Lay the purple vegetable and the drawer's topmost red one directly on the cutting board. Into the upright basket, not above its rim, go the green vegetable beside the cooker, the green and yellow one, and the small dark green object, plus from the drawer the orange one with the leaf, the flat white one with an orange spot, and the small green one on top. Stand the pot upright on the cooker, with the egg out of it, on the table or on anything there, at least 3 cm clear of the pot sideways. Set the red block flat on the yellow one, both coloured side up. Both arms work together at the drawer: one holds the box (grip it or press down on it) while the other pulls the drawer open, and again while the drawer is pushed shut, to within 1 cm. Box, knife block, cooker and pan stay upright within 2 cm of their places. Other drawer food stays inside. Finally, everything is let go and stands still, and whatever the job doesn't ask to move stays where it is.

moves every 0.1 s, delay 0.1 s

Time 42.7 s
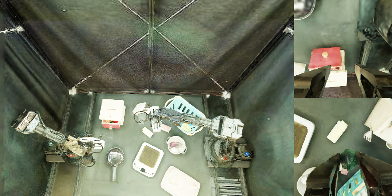C565 R511772337474596504495494600028 L425776317498586551599507492046

R539501504498491495490
R545499506498490494490
R535501505498493495490
R535505503497493495490
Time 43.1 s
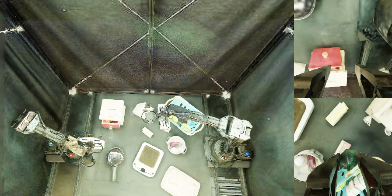C565 R523770340477597501483494598028 L425776317498586551599507492046

R539508503497490495490
R545509505497490494490
R535509503497493495490
R534513502497493495490
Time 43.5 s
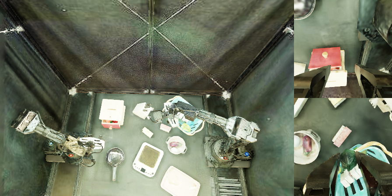C565 R535770342481598498470496595028 L425776317498586551599507492046

R537519502496491495490
R542523503496490494490
R533519502496493495490
R527526499496493495490
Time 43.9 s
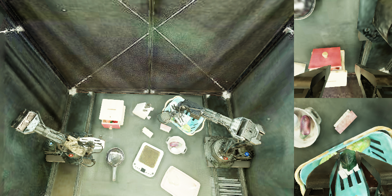C565 R546774344485599495459498591028 L425776317498586551599507492046

R526534498496491495490
R529540499496489495490
R523532499496493496490
R516535497495494495490
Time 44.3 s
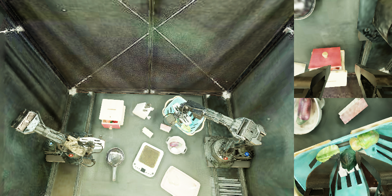C565 R552782345488599493449500586028 L425776317498586551599507492046

R512539495494493495490
R511541493494492494490
R510535494495494495490
R510527494495496496490
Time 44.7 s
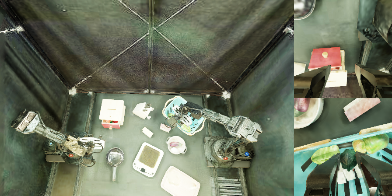C565 R555792345491599490440503580028 L425776317498586551599507492046

R509524494496499496490
R508523494496500496490
R508522493496500496490
R508521493496500497490
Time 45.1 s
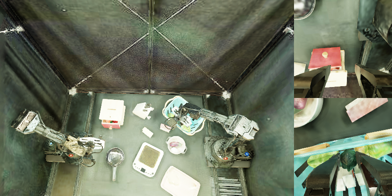C565 R555796345492599489439504579028 L425776317498586551599507492046

R507520492496500497490
R508519493497501497490
R508519493496501496490
R508517492496500496490
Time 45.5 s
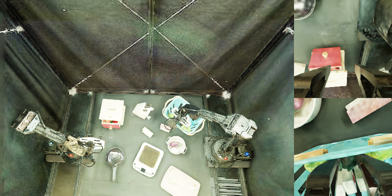C565 R555799345492599489439503579028 L425776317498586551599507492046

R508514492496500496490
R508512492496500497490
R508511492496500497490
R508511491496500497490
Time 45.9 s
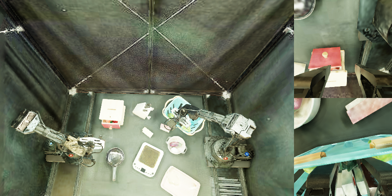C565 R555800345492599489438504579028 L425776317498586551599507492046

R508511492497501497490
R506508494497500497490
R504505497498500498514
R502502498499500499511
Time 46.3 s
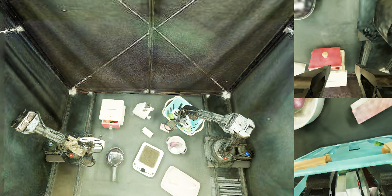C565 R556803343494599486439507579029 L425776317498586551599507492046

R501501499500500500509
hold
hold
hold
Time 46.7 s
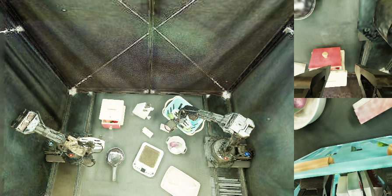C565 R557803343495599486439508579038 L425776317498586551599507492046

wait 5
R500487501 L511507507
R501475502 L523514514
R499477503 L519512512
R494472506502503503500 L521513513
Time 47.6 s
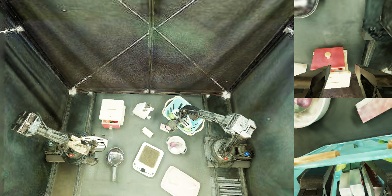C565 R558799342496599485438510578038 L430780320497586551599508494046

R492466507502506505500 L526516515500500500500
R491459508502507506500 L531519520
R493470507502506505500 L522512514
R487470508502506505500 L515514512500499498500
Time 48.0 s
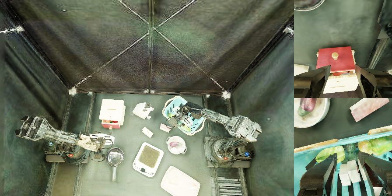C565 R556789343491599486442506581038 L437786326495586551599509494046

R480466508502508506500 L511518513
R476460508502508507500 L510523516
R471460508502508508500 L503516512
R467464507501507508500 L500508506
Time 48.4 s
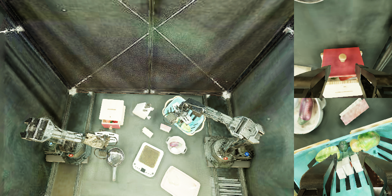C565 R550779346484598488450502587038 L442792330497586551600507494046

R464466506501507508500 L498503502
R462470507501507508500 L497502501
R460473506501507507500 L497502501
R459475506501507507500 L497502501
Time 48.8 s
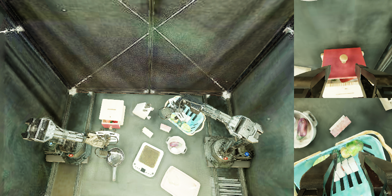C565 R538769348475596491458497591038 L442792330497586551600507494046

R457477506500507508462 L498501501
R456479506500507508462
R456480506500507508477
R455480507500507508500
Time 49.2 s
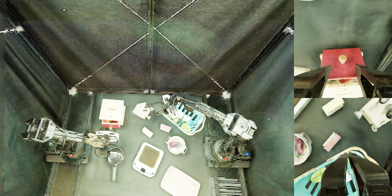C565 R525763350468594493466495594000 L441793330497586551600507494046

R454482507500507508500
R454484507500507508500
R453485506500506509500
R453486506500507509500
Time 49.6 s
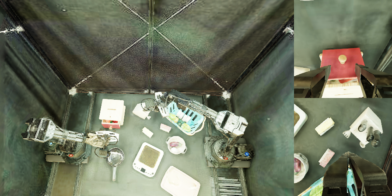C565 R510760353460592495475494597000 L441793330496586551600507494046

R453486506500507509500
R454488505500507509500
R454489505500506509500
R453490505500506509500
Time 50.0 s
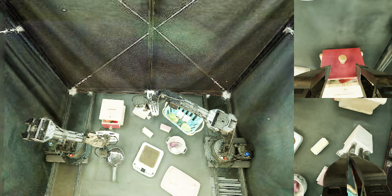C565 R495759355453588498483494598000 L441793330497586551600507494046

R453491504499507510500
R454494505499507510500
R454494505499506510500
R455496504499506510500
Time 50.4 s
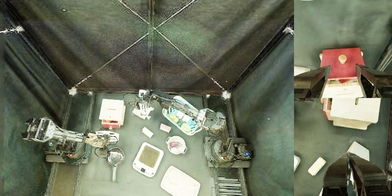C565 R481761358446584500492495600000 L441793330497586551600507494046

R456499503499506510500
R456500502499506510500
R458503502499506510500
R463505502499506510500
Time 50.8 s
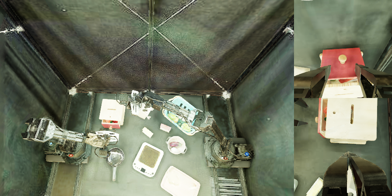C565 R467767360440580502500497600000 L441793330497586551600507494046

R468503502499505510500
R474499501500504509500
R479496500500503508500
R483494499500503507500
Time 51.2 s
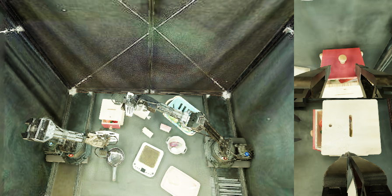C565 R459774361435576504505499600000 L441793330497586551600507494046

R486493499500502506500
R487491498500502506500
R489490498500502505500
R489489499501502505500
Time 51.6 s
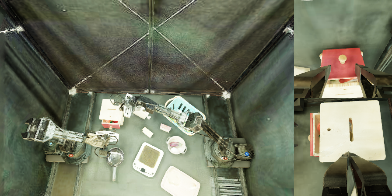C565 R456778361434575505507500600000 L441793330497586551600507494046

R489488498501501505500
R489487499501501506500
R490487497501501505500
R492485498501501505500
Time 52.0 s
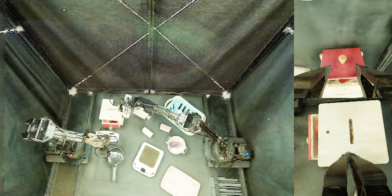C565 R455780362433574505508500600000 L441793330497586551600507494046

R494482498501500504500
R495482497501500504500
R495483498500500504500
R495482498501500504500
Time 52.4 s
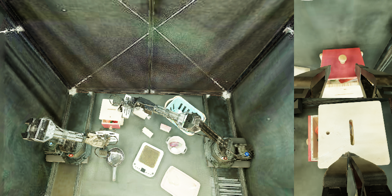C565 R454780361432573505508501600000 L441793330497586551600507494046

R496483498501500503500
R498487499
R498489499
R499492500
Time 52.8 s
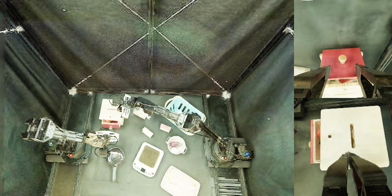C565 R453778361431572505508500600000 L441793330497586551600507494046

R500493501
R501494501
R500495499
R500498499
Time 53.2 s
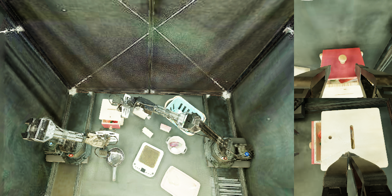C565 R453776361430572506508500600000 L441793330497586551600507494046

hold
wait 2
R501510500 L500508505
R500519499 L500514510
R500521498 L499515511
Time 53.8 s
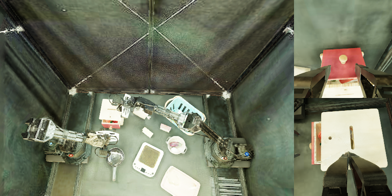C565 R453778361430571506509500600000 L442794332497586551600507494046

R501520499 L499514510
R501520499 L499514508
R501518499 L498513507
R501515499 L498509505
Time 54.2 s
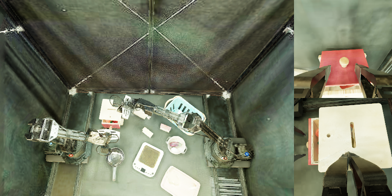C565 R453782361430571506509500600000 L442798335497586551600506495046

R501514499 L498508504
R501516499 L497509504
R501518499 L497510505
R502519499 L497510505
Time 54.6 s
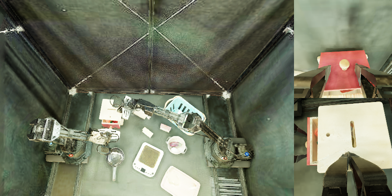C565 R453783361429570506509500600000 L442801336497586552600506495046

R502520498 L498510504
R501517499 L498507502
R501515499 L497505501
R501514499 L497503501
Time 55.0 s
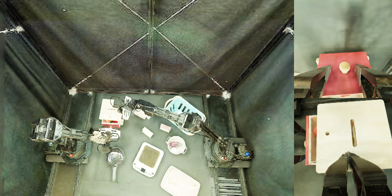C565 R453784361429570507509500600000 L442802337497586552600506495046

R501515499 L497502501
R501514499 L497503500
R501515499 L498502500
R501514499 L498502500500500501460
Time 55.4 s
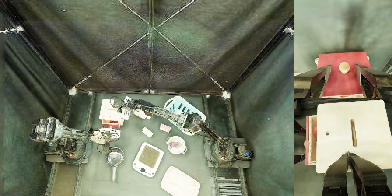C565 R453785361429570506509500600000 L441803338497586552600507495046

R501512499 L499501500500500501460
R501509499 L499501500500500501468
R502509499 L500500500500500500480
R502509499 L500501499500500500480
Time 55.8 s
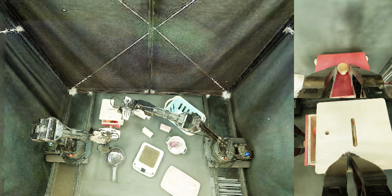C565 R452785361429570506509500600000 L441803338496586552600507495020

R502508499 L500500499500500500480
R502509500
R501506499
R502508499
R502508500
R502509498
R502508499
R502507499
R502508498
R502508499
R502508500
R502507500
R502508499
R502509499
R502509499 L500500496
R502508499 L500500492
R502508499 L499500487
R502508499 L499500484
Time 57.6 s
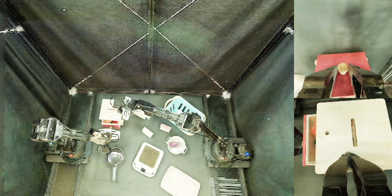C565 R452785361429570506509500600000 L441803335496585552600508495020

R502508499 L499500480
R502509499 L499500477
R502508499 L499501476
R502509499 L499501476
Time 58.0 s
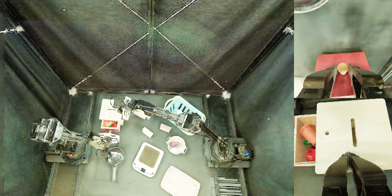C565 R452785361429570506509500600000 L440803328496585552600508495020

R502508499 L501500484
R502507499 L500500485
R502508499 L501500485
R502507499 L500501484
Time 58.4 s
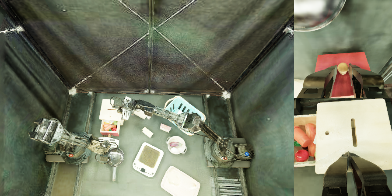C565 R452785361429570506509500600000 L440803322497585552600507495020

R502508499 L501501489
R502508500 L501500492
R502509499 L501501491
R502508499 L501500490
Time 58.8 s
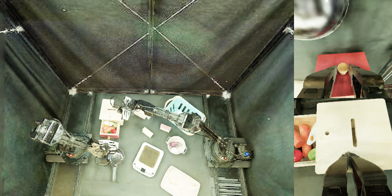C565 R452785361429570506509500600000 L440803319497585552600507495020

R502509499 L500500490
R502508499 L501501490
R502509499 L502501491
R502507499 L502500494
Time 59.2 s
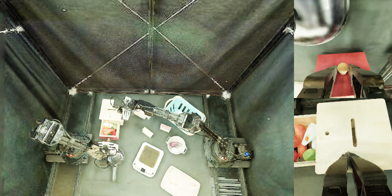C565 R452785361429570506509500600000 L440803316497585552600507495020

R502508499 L501500497
R502508499 L502500498
R502509499 L501500498
R502508499 L501500499
R502508499 L502500498
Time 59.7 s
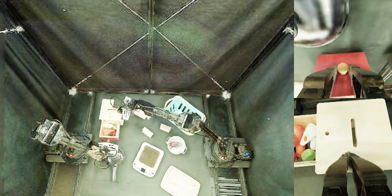C565 R452785361429570506509500600000 L440803316497585552600507495020

R502508499
R502508499 L502500499
R502508499
R502507499
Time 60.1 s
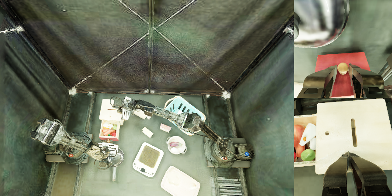C565 R452785361429570506509500600000 L440803315496585552600508495020

R503508500
R503508500
R502508499
R502507499
R502507499
R502508499
R502507499
R502508499
R502508499
R502508499
R502508499 L500500500500500500515
R502508499 L501500500500500500515
R503508500 L501500500500500500513
R502508499 L499499502
R502507500 L499499502
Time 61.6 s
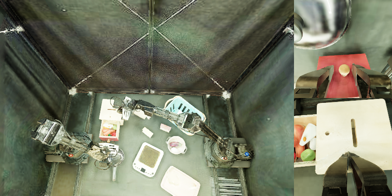C565 R452785361429570506509500600000 L440804315496586551600507495034

R502507500 L499499502
R502507500 L498499502
R502506500
R502507500
R502508499 L501488494
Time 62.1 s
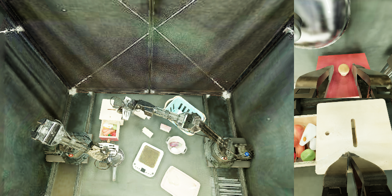C565 R452785361429570506509500600000 L440804315496586551600508495035

R502507499 L502477487
R503508500 L502477485498495497500
R502508500 L501482487496490494500
R507496498 L501486491495484492500
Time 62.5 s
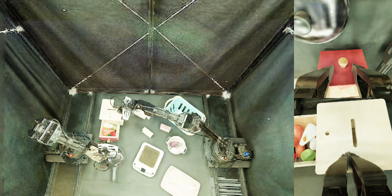C565 R452785361429570506509500600000 L440797312495586550600506500035

R512486496 L501488493495481491500
R517477489 L502488495494479491500
R520469485501501500500 L501488497494479491500
R520463478502502502500 L501488498494478491500
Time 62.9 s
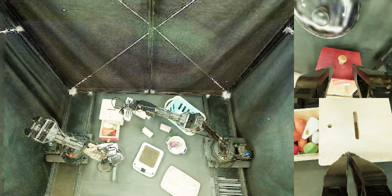C565 R458785358432574505508500600000 L440793310493590543597496523035

R519457474503502504500 L502488499494478492500
R519455472504502505500 L502488501495479492500
R520459472504503504500 L502488502495478492500
R519465474503503504500 L503489503495478493500
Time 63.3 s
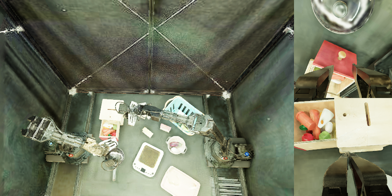C565 R465778348433574509511498599000 L440789311491593536587490548035

R517468475503502504500 L503489504494478493500
R515473477503502504500 L503490505495478494500
R514474477503502504500 L503490506495478494500
R514477477502502504534 L502491507495477495500
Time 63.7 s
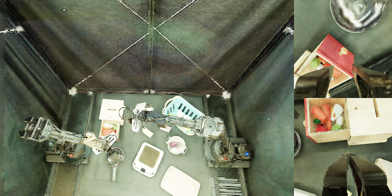C565 R472775338433573512513496599000 L440786313488595528571488569035

R514479477502502504534 L503491507495477494500
R515481477503502504524 L503492508495477495500
R514482476503502504505 L503493507495478495500
R514483476503501503500 L503493508496477496500
